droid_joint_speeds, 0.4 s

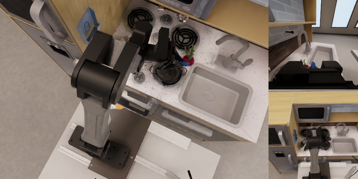R joints 2 118 45 38 70 33, 389 -137 92, 32 -93 -19, -95 -33 -2, 16. Camera 70 -100 813, 21 10 -97, 42 -91 0

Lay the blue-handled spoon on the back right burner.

[0.23, 0.23, 0.20, -0.38, 0.21, 0.56, 1.00]
